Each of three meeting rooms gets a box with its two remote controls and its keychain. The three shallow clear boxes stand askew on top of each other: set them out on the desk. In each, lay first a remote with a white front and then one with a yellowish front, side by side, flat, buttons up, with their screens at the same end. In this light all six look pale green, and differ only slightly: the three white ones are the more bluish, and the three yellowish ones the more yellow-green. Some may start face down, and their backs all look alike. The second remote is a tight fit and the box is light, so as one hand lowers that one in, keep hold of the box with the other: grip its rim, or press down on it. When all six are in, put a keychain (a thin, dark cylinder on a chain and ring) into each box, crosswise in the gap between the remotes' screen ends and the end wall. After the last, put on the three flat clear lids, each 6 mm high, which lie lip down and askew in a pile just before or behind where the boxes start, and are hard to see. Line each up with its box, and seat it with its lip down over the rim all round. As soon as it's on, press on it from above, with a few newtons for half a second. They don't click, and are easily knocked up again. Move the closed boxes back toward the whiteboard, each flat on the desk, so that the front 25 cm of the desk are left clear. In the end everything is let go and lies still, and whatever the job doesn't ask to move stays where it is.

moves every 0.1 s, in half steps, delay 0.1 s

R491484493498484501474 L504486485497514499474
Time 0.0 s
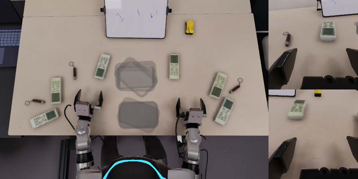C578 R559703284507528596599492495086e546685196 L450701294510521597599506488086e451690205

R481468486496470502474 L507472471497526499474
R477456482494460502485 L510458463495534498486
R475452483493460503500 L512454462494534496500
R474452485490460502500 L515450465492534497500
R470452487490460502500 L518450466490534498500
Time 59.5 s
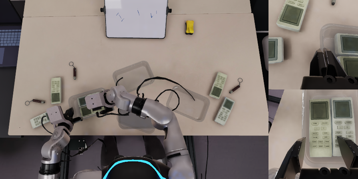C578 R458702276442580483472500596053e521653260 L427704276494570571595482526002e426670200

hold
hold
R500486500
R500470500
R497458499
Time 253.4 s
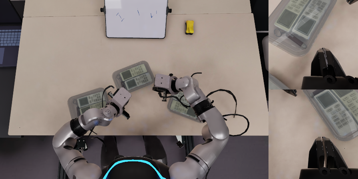C578 R518699294432573507514504599000e563653249 L492699285544574550575500434000e435669243

R486482504507494506500 L515482504504502494500
R491484504504496505500 L509488505
R494490502 L505492502
R496496502
hold
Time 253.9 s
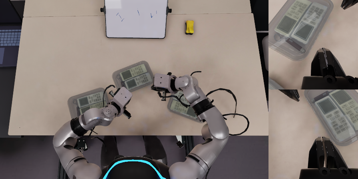C578 R516697294430571506510501599000e562653249 L494697286547572551574500433000e436669243

hold
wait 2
R497518497 L497518499
R493534494500498500500 L497534499500498500500
R495544493 L497542499
R503546497 L499540498
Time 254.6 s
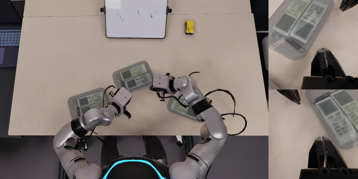C578 R515699294429570506510501600000e562654249 L494700286547572551575499434000e436670242

R506536498 L498530501
R506526499 L498522501
R505516502 L497514503
R502514504 L495510504
R497510512 L491508515
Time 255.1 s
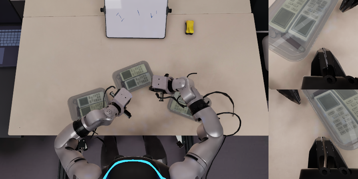C578 R514704295429570507510501600000e560657250 L493704287547572552575499434000e436671241

R492506523 L487506525
R497508523498512496500 L483504536501514502500
R502510519498526496500 L482506538501526502500
R497508523498536496500 L475506552501534502500
R488502527497540499500 L472508560501538502500
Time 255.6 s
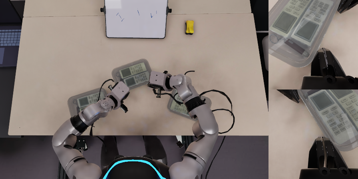C578 R513704300431571513518500598000e557658252 L492704293553571546568497426000e436667244

R491504519497528499500 L473510544502526504500
R488504518498524501500 L476510541502522504500
R489502520498522501500 L483508536499522503500
R489502520498522501500 L482504543502522504500
R492502517498518501500 L480506535502518504500
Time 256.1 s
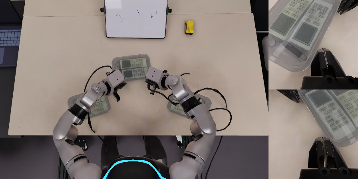C578 R510705305435571527539500592000e555659253 L488704304562570535551497414000e439662250

R497500519500512500500 L481508528500510504500
R497500519500506500500 L488506523502506504500
R501500517 L490504522
R503502516499502498500 L491502519
R503502516 L491500519502502504500
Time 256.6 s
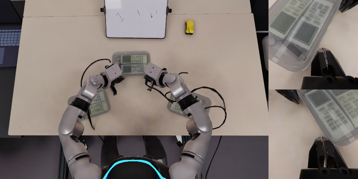C578 R509704309437570532546501589000e552659254 L487705309564570531546497411000e444661254

R502504514500502496500 L493500518
R505506511 L492502517
R504508505 L491502510
R503506501 L492502506
R504504498 L494500502
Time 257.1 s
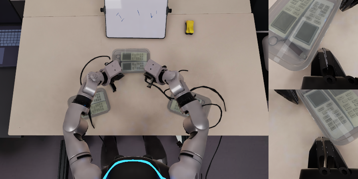C578 R509704312437571533548501588000e550658256 L486705312564570531545497411000e447661255

R501504497
R501504497
R501504497
R501504497
hold
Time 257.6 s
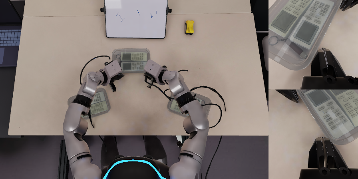C578 R509705312438571533547501588000e550658256 L486705312564571530545498411000e447661256

hold
hold
hold
R501500482500500500540 L500500480500502500540
R501500462500500500540 L499500461500502500540
R497482447499500503540 L505482446497502499540
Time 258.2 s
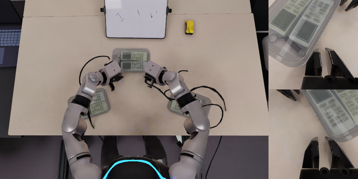C578 R510705310439572533547499588020e552658255 L484705311562572531544500410021e445660254

R486460443498500505535 L516462441497502497535
R496440441501504508522 L513440440499496494521
R506432434504506509509 L509432435501492493508
R524446435509514511500 L501446436506482489500
R537468438512520512500 L494466441508472488500
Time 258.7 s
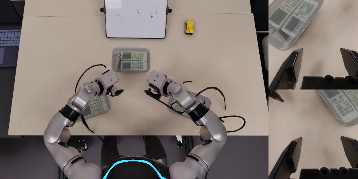C578 R514697298440571537551498586065e564656246 L482696300560572535549501413065e433657246

R529482457512516512500 L496480456506476489500
R531482467516522513500 L489484464511474491500
R537488464519530514500 L480494465513466490500
R546496456516538513500 L474500459513460490500
R541488465520540511500 L477494462517460488500
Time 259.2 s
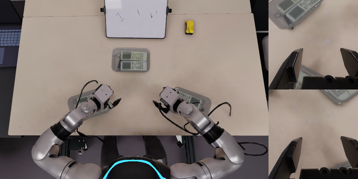C578 R525697286446565553566495575065e574656229 L477695289553567552568504427065e424658234

R533486470520540511500 L478494464517462488500
R537490469517542510500 L476496465517462488500
R536492471517544508500 L474496465516462491500
R537492471515544509500 L471498464514462492500
R536492471514544507500 L468498466515462494500
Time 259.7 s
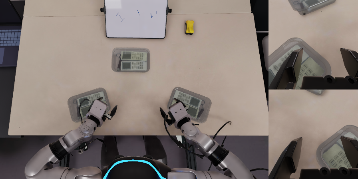C578 R533698277463557574587493549065e577654213 L471697280537559572587505451065e420658220

R538496468513544505500 L467498464512462493500
R536494467511544506500 L466496462513464494500
R536496463511544506500 L467496460512464493500e504512444
R536494463509544507500 L468494457512464493500e508512442
R535496459509544505500 L468494455510464493500
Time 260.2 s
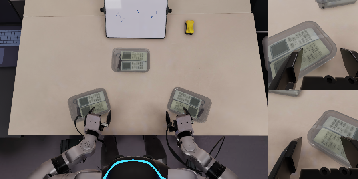C578 R542697271488549587598494517065e575656201 L462699272516552584598504479065e420659210

R521500469503528503500 L479492472507478497500
R518500471502524504500 L484494472505480496500
R519502468500524504500 L484498468503478497500
R517504464499528507500 L483502461500478496500
R510502474497518503500e497494488 L492500471500486496500
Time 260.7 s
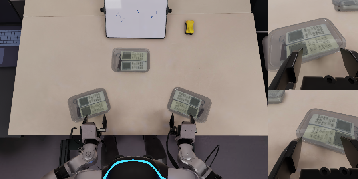C578 R547696266508544590600496493065e572658194 L457697267499546589600503499065e421661202

R507504475497514503500e499492494 L495500474498490496500
R506506473497512503500 L495502474498488496500
R508504473498516505500 L494504472497488497500
R509504474497516503500 L495504474497488497500e502496488
R509504474497514503500 L495504474496490495500e500494491
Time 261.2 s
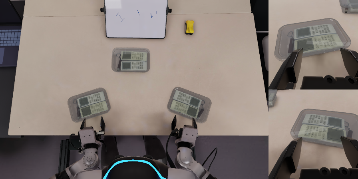C578 R549695263517542589598498482065e571659192 L454696264491544590600502509065e423661199

R508506473495514504500 L494504472496488495500
R505506476495510504500 L496504476496492495500
R499506483495506504500 L500506480497496497500
R498508486494504502500e502494499 L504506483
R498508486 L504508485
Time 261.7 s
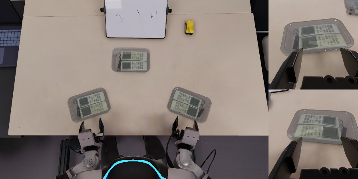C578 R551695261523542588597499475065e570659190 L453696262487542590599501514065e423661197

R497508484 L504508485493500499500
R497510484494502502500 L502510484493500499500
R498506490 L503506488
R498502494 L504502494
R500502496
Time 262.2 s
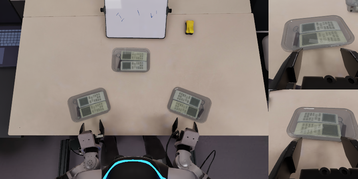C578 R551696260524543587597500474065e570659190 L453697260486545588599501515065e423661197

hold
hold
hold
R499520498 L500518500500496500500
R498540496 L502536499500492500500
R498552496 L501548502500492500500
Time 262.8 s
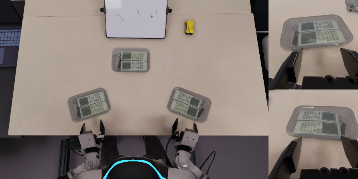C578 R551697259524544587596500474065e569659190 L453698260486545588599500516065e424662196

R498554494 L502550499
R498544496 L500542500
R501538497 L498534501
R502522504 L498520505
R502510506 L499510507
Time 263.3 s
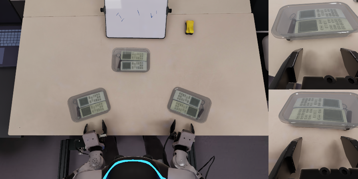C578 R550707259524544587596499474065e566665188 L454707260483545588598500519065e428669195

R504504514 L495504513
R508504518 L493502518
R514504527 L488502527
R518504531 L485502535
R516504543 L483502547
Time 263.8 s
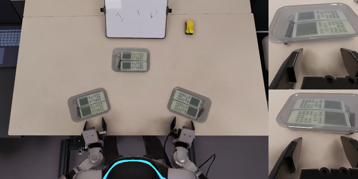C578 R551707262523543587597499474065e566666191 L453707264484545588598499518065e428670197

R518504551498498501500 L482504554
R515502565498496501500 L481502567498502501500
R515502574498494501500 L479502577
R511504556 L482502558
R515504555497498499500 L480502559498502501500
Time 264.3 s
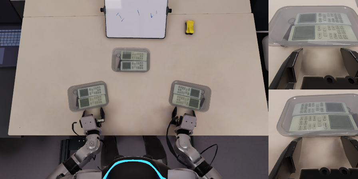C578 R553707275520543588598500478065e568670200 L451708277486545588599500516065e427672206

R517502565498496501500 L479500568500504500500
R516498556 L481496561
R518500557498492501500 L477498562501504502500
R519498568500488500500 L476498571500510500500
R517494560502490499500 L477492562502508499500
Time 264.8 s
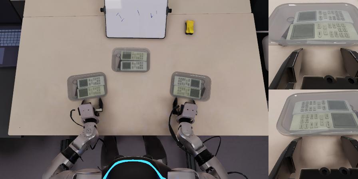C578 R554708287514545588599500485065e569671209 L449709289491546588600500510066e427674214

R520496561500490500500 L475494563502508499500
R519494570500486500500 L475492574502510499500
R518492562503490501500 L476488565504506500500
R517496558501494502500 L477492562502504499500
R513496566501494502500 L480492570502506499500
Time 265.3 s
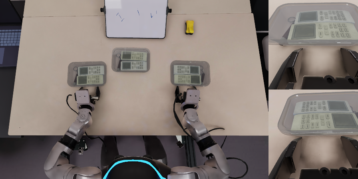C578 R556709300505545589600499496065e569671220 L446709301499546589600501501066e428673223

R512492578 L482488580
R515496570 L479494572
R512496562 L480494565
R511492561 L480488563
R510490537 L482486538
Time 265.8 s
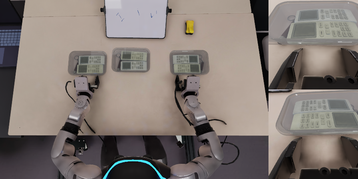C578 R557709313501545589600500499065e565672230 L445710315503547588600500497066e432674233

R513490514 L484488513
R507486482 L490486482
R506486463 L490486461
R501478452 L494478450
R496470451 L498468451
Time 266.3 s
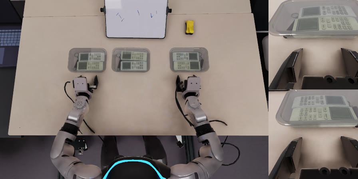C578 R558709310502545589600498499065e566671228 L444710312502546589600502497066e431673231

R498440455 L498440455503498497500
R498412460504500505500 L498410460507498495500
R496390467507500506500 L501388467508498494500
R492388466507500506500 L504386468508498494500
R494418485507500506500 L504416485508498494500e482468479
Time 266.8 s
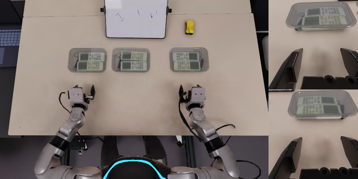C578 R558699297502548588600498499065e573664218 L443699299501549587600502497066e423666221

R494450501507500506500 L502448499508498494500e496492491
R501472513508502503500 L497468512508496494500
R506478513507504501500 L490474513506496499500
R507480512505504502500 L492480512506496499500
R507482510505502502500 L492480512506498499500
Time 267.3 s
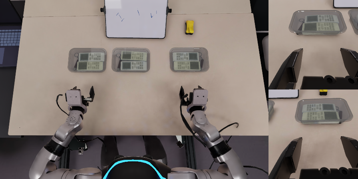C578 R557692295501546589600499499065e576659216 L444693297502548588600500497066e421663219

R506486508 L493482509
R505490507 L494488507
R503494503 L496492506
L497496503
hold
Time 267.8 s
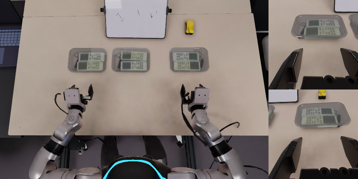C578 R558690296501544590600500499065e576659216 L443691299502545589600500498066e421662219

hold
hold
hold
hold
hold
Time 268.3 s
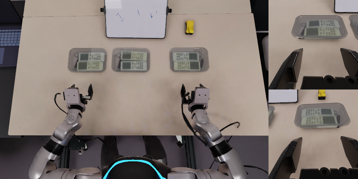C578 R558690296501544590600500498065e576659216 L443690299502545589600500498066e421662219

hold
hold
hold
hold
hold
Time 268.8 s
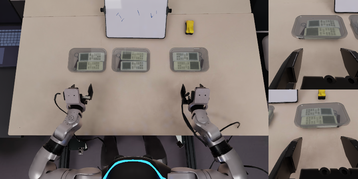C578 R558690296502544590600500498065e576659216 L443690299502545589600500498066e421662219

hold
hold
hold
hold
hold
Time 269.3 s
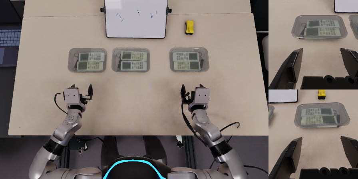C578 R558690296502545590600500498065e576659216 L443690299502545589600500498066e421662219

done
